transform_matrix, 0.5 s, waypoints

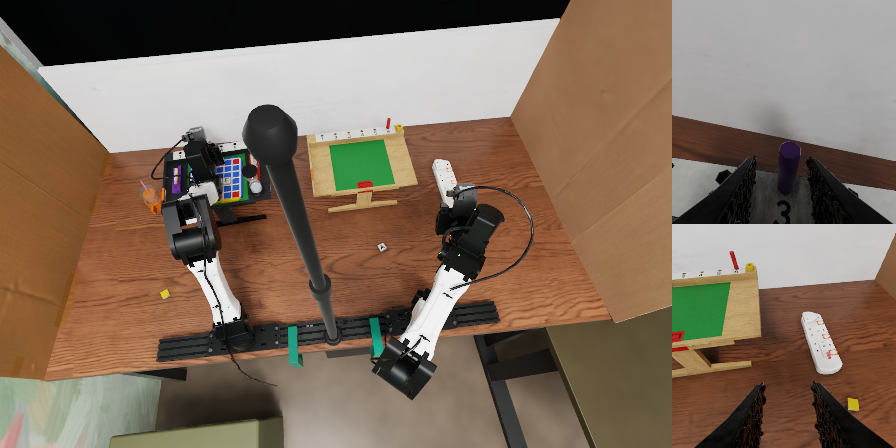R 244 -339 251, 91 -10 -41, -11 -99 1, 30. L 598 359 185, 95 21 -25, 21 -98 0, 31. Camera -194 -10 1011, 48 -3 -88, -10 -99 -2
right matrix: 0.406 -0.110 0.907 0.244 -0.035 -0.994 -0.105 -0.339 0.913 0.011 -0.408 0.251; gripper: 0.030
left matrix: 0.245 0.214 0.945 0.598 0.053 -0.977 0.208 0.359 0.968 -0.001 -0.251 0.185; gripper: 0.031

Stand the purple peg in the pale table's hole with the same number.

right matrix: 0.406 -0.109 0.907 0.244 -0.035 -0.994 -0.104 -0.339 0.913 0.011 -0.408 0.251
left matrix: 0.252 0.211 0.944 0.598 0.055 -0.977 0.204 0.358 0.966 0.001 -0.258 0.185; gripper: 0.000
